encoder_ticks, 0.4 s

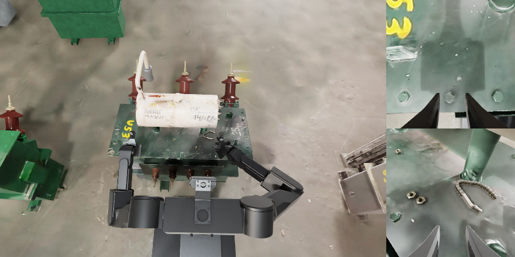R joints -31 42 60 -103 -48 -7 31, 439 -100 54, 58 57 -58, 70 -71 0, 29. L joints 5 -29 7 104 30 -2 -82, 401 370 57, 47 -1 -88, -3 -100 -1, 29. Camera -93 44 1251, 47 -1 -88, 2 -100 2
1700,2523,2726,876,1506,1969,2395,29,2100,1722,2133,3233,2388,2029,1114,29

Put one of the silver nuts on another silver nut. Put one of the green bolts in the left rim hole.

1574,2444,2788,1014,1442,2205,2447,30,2083,1698,2103,3217,2393,2036,1143,30
